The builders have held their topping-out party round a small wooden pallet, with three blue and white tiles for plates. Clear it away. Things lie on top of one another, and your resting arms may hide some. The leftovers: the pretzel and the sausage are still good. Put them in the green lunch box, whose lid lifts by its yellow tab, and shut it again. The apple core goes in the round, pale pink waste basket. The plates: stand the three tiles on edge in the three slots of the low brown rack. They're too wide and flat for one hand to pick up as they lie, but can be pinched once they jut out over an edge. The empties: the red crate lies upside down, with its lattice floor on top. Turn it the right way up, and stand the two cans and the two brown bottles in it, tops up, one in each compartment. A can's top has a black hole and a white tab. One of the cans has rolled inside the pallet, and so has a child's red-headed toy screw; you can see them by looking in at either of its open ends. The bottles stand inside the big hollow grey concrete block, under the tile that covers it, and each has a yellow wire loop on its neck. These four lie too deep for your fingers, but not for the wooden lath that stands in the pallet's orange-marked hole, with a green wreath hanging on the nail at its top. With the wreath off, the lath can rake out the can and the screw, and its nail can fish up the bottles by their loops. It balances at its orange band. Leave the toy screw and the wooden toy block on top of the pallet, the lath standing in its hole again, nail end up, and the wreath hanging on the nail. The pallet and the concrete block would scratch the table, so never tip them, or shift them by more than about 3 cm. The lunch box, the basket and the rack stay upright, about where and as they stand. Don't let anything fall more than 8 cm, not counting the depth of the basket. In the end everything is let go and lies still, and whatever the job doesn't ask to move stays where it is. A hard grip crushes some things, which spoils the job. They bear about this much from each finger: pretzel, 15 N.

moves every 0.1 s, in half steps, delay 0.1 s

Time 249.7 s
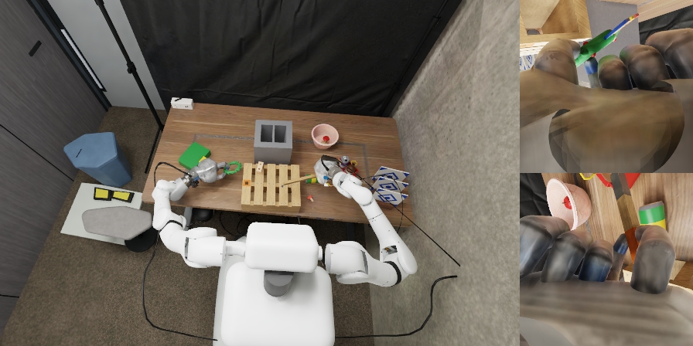C561 R577805417531593520533509406011e626762300 L457815425572567519529446579010e413761338

R426482500495506526492
R426482500495506526492
R428482497495506524492
R426482498495506524492
R424482498495508526492
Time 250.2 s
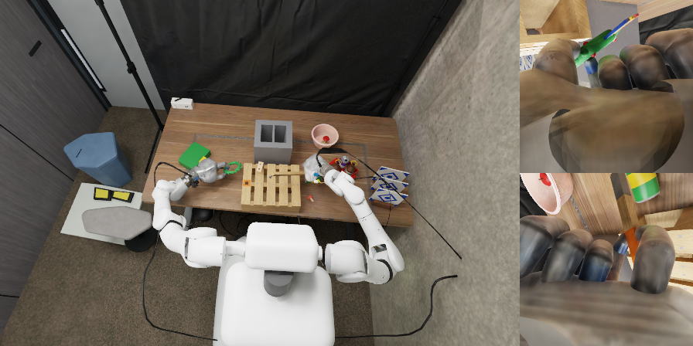C561 R559802416511599513525510404011e619769303 L457815425572567519529446579010e413761338

R426484496495506524492
R426484494495506524492e470524507
R424484496495506526492
R426484496495506526492
R426484494493506526492
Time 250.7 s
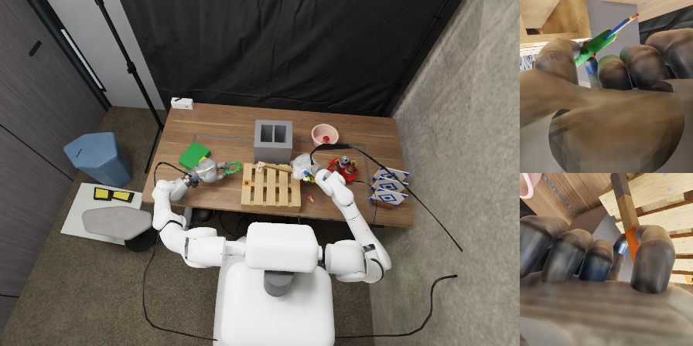C561 R540799415487599508515510402011e609777305 L457815425572567519529446579010e413761338

R424484494493506526492
R426484496495506524492
R426484496495506524492
R424482494495506526492
R426482494495506526492
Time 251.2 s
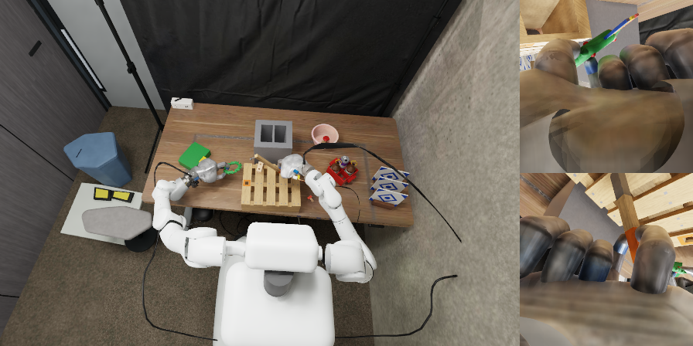C561 R523796415468595504508507401011e599783305 L457815425572567519529446579010e413761338

R428486493493506524492
R426488494493506524492
R428488493493506524492
R428490491493506526492
R426490494493506526492
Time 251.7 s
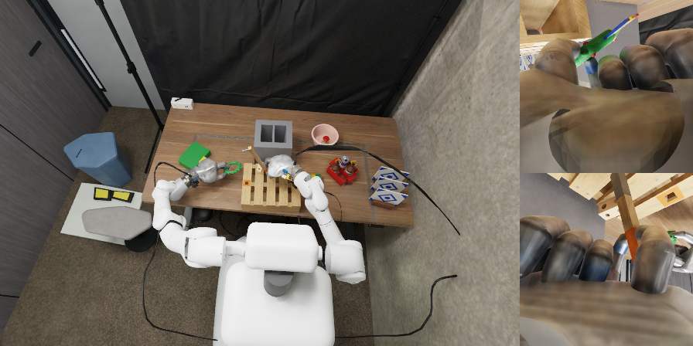C561 R506792414449586502501503400011e586787304 L457815425572567519529446579010e413761338

R428492493493506524492e457510490
R428492493493508524492
R432494491493506524492
R439496489493504520492
R456498494495504516492
